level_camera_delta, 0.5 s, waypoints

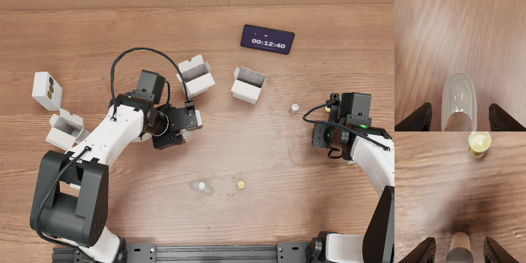R 333 867 285, 5 93 36, 99 1 -14, 39. L -57 848 283, 46 89 7, 20 -2 -98, 48. Camera 905, -1 95 32, 100 1 0

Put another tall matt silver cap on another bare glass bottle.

R499508494497500500495 L500501499500500500496
